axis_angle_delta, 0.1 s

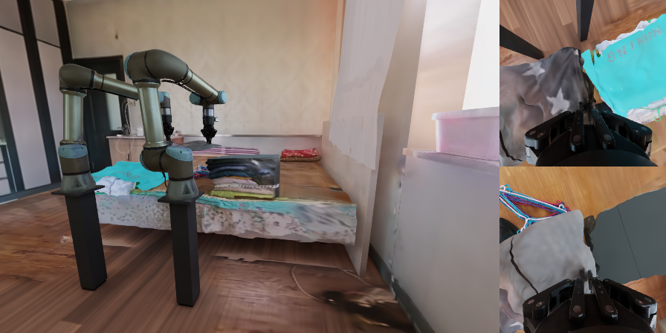R 463 -263 341, -1 0 -100, -38 -93 0, 11. L 510 70 357, 3 -1 -100, 37 93 0, 11. Camera -887 -803 438, 97 18 -18, 19 -98 0

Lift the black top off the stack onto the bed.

right position: 0.1 1.6 -0.2; rotation: 0.00 -0.09 1.00 0.4; gripper: 0.0
left position: 0.0 1.7 0.1; rotation: -0.58 -0.67 0.46 0.3; gripper: 0.0
